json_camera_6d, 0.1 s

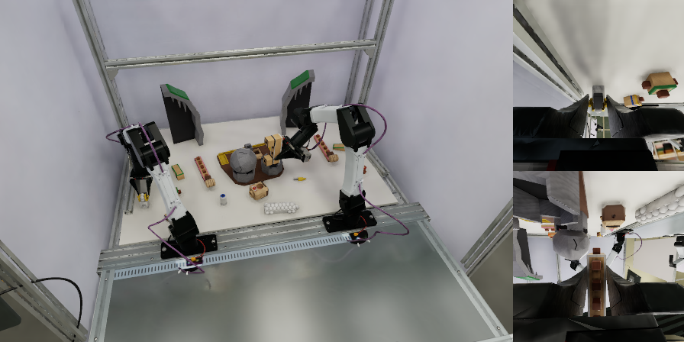R 76 -61 1301, -68 70 23, 42 63 -66, 31. L -459 87 1302, 2 86 51, 99 -7 8, 34. Camera 999, 0 -73 -69
{"right": {"position": [0.076, -0.061, 1.301], "rotation": [0.606, 0.347, 0.715, 0.417, 0.627, -0.658], "gripper": 0.031}, "left": {"position": [-0.459, 0.087, 1.302], "rotation": [-0.102, -0.507, 0.856, 0.995, -0.069, 0.078], "gripper": 0.034}}

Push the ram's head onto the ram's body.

{"right": {"position": [0.076, -0.061, 1.301], "rotation": [0.606, 0.349, 0.715, 0.416, 0.627, -0.659], "gripper": 0.000}, "left": {"position": [-0.458, 0.093, 1.307], "rotation": [-0.093, -0.505, 0.858, 0.995, -0.066, 0.069], "gripper": 0.033}}
